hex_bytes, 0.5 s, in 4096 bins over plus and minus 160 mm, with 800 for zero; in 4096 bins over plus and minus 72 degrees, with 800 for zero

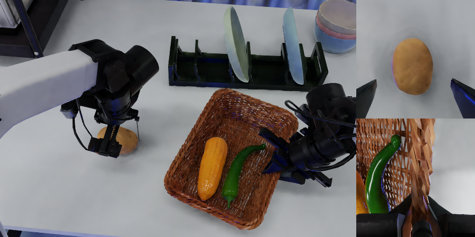R 176 634 338, -48 87 9, 78 47 -42, 9. L -135 623 437, -13 97 21, 22 -17 96, 87. Camera 711, -1 80 60, 100 1 0

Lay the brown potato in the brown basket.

800800800800800800FFF7FD7E09EB8168087A1001
